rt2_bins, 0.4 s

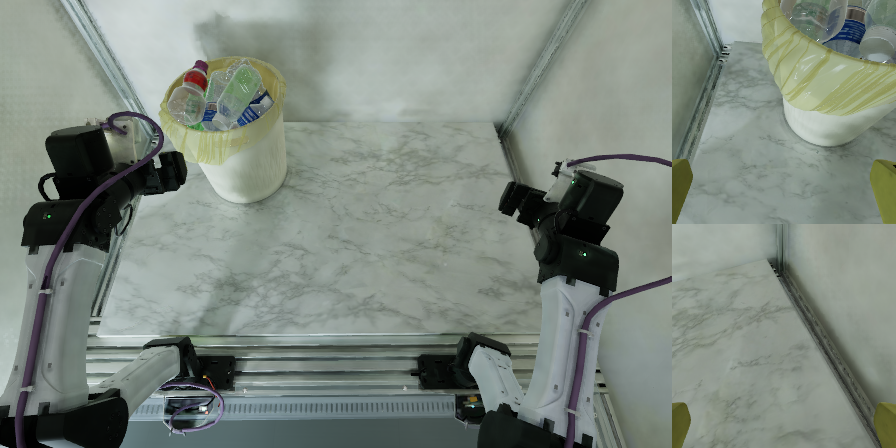R 267 -412 296, 78 -32 -54, -38 -93 0, 93. L 321 331 339, 84 7 -53, 10 -99 3, 91. Camera -110 -9 851, 51 -1 -86, -1 -100 1

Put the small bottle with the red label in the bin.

0 128 128 128 128 128 128 0 127 131 131 128 125 130 0
